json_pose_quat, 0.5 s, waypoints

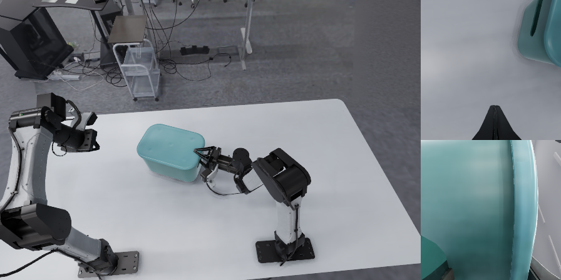R 348 -19 137, 42 91 0, 2 -1 100, 43. L 337 324 256, 29 -20 -94, -12 -98 17, 0. Camera -93 -49 889, 56 -3 -83, -7 -100 -1
{"right": {"position": [0.348, -0.019, 0.137], "rotation": [0.141, 0.159, 0.690, 0.692], "gripper": 0.043}, "left": {"position": [0.337, 0.324, 0.256], "rotation": [0.092, 0.983, -0.049, 0.150], "gripper": 0.000}}

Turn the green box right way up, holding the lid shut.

{"right": {"position": [0.347, -0.012, 0.133], "rotation": [0.143, 0.151, 0.685, 0.698], "gripper": 0.000}}
